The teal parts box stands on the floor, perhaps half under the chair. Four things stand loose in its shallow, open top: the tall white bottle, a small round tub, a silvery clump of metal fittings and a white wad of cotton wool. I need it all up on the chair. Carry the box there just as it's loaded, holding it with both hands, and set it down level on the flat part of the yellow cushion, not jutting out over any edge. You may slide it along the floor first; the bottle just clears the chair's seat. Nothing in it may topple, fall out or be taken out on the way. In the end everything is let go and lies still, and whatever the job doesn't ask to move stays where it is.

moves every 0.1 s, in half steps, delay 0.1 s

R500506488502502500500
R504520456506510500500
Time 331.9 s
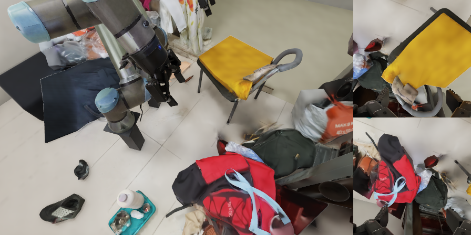C559 R500597327547587486527501596087 L538599448546588487530498596088

R503544408512522502500
R499572358518536503500
R483602315524548505500
R460634284528558503500
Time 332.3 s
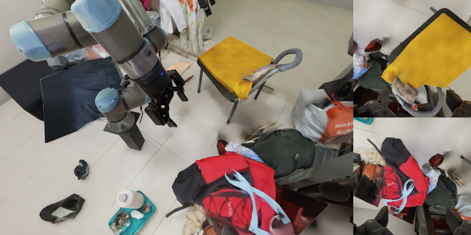C559 R500605309544589486542494591087 L538599448546588487530498596088

R431662267532564503500
R395690264534572501500
R422630351524548501500
R397646362526552501500
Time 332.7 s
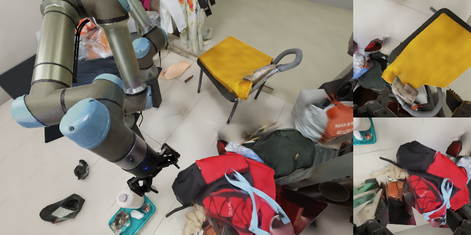C559 R485638265536592487577478560087 L538599448546588487530498596088

R365674363530560499500
R376658379526554499500
R363664409526554497500
R339686424528560495500
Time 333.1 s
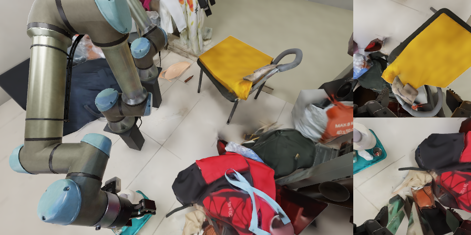C559 R466662246533594490590471533087 L538599448546588487530498596088

R354668434526554497500
R359664467524552495500
R348676490526558495500
R364658493524552495500
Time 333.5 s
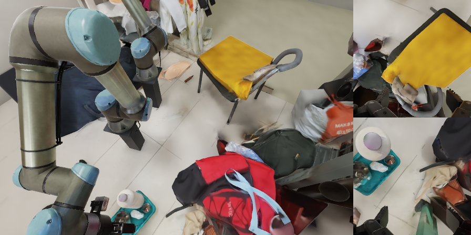C559 R440691237533594494594467497087 L538599448546588487530498596088

R381644516522548495500
R383646532522550493500
R354688555528564489500
R386658564524556491500
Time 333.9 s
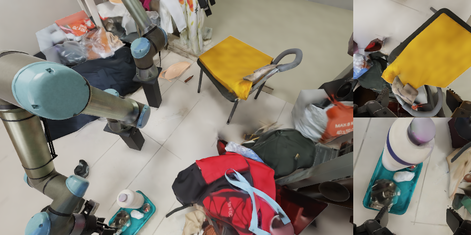C559 R415721240535593497585466460087 L538599448546588487530498596088

R418626563520544491500
R444592552516534493500
R469554533510520496500
R487522514504510498500
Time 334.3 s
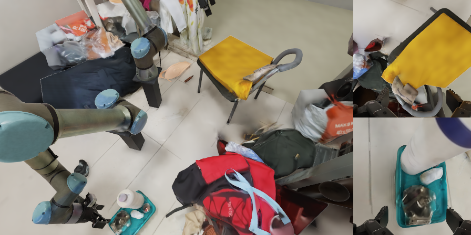C559 R400744251540592498568469434087 L538599448546588487530498596088

R496506504
hold
hold
hold
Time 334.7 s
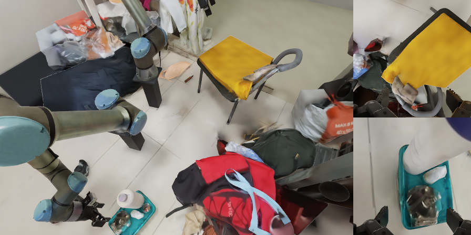C559 R400744251540592498567469433087 L538599448546588487530498596088

hold
R504506504500498500460
R506512508498498502460
R509520514498498502460
R511524516498498502460
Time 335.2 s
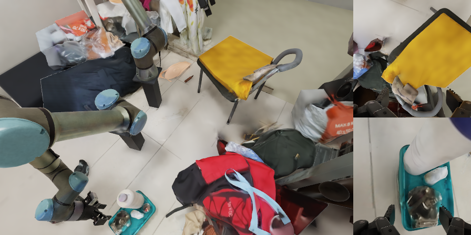C559 R400746252540592498568469433062 L538599448546588487530498596088

R511524518500498502469
R511524518500498502479
R513524519498498502494
R513526519
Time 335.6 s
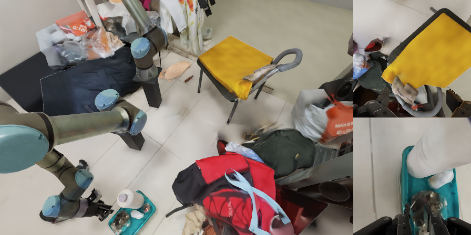C559 R402750255538592497569469434023 L538599448546588487530498596088

R513526519
R511524518500498500500
R511524518500496502500
R511524518
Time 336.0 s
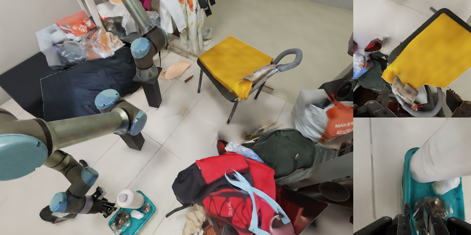C559 R404754258538592497570469435023 L538599448546588487530498596088

R513526519
R513526519498498500500
R513526519
R513526517
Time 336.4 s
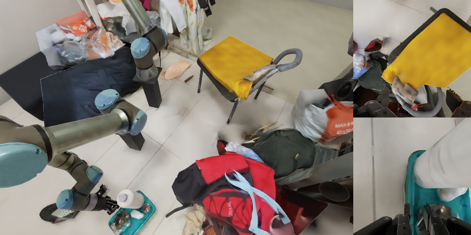C559 R407759261537593497571469437023 L538599448546588487530498596088

R512526512
R512524508
R510518506
R508516502
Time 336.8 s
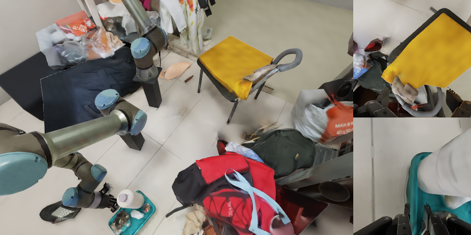C559 R408763263538593497571469437023 L538599448546588487530498596088

R508516500
R510518500
R506512498
R504512498
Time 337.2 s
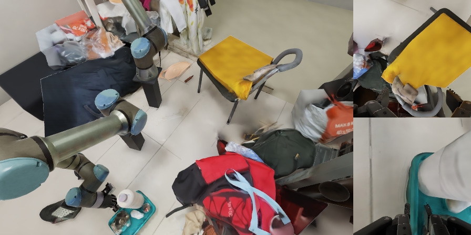C559 R410766264538593497571469437023 L538599448546588487530498596088

R504512498
R506514498
R506512498
R504512498
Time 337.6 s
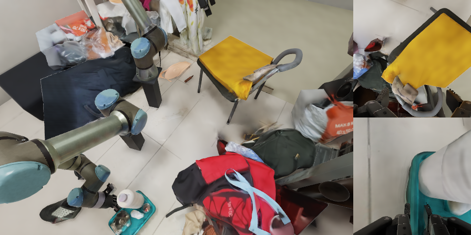C559 R411768264538593497571469437023 L538599448546588487530498596088

R504510498
R502510498
R502508498
R502508500
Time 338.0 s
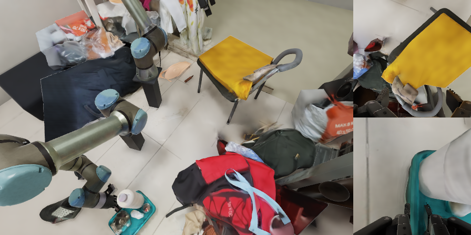C559 R411770264538593497571469437023 L538599448546588487530498596088

R502506498
R502506498
R502506498
R502506500
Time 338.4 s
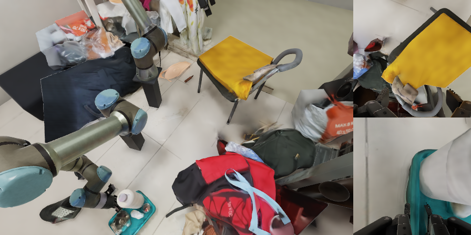C559 R412772263538593497571469437023 L538599448546588487530498596088

R502506500
R502504498
R502504498
R502506498
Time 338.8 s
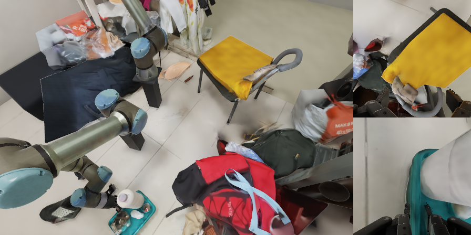C559 R412772263538593497571469437023 L538599448546588487530498596088

R502506500
R502506498
hold
hold
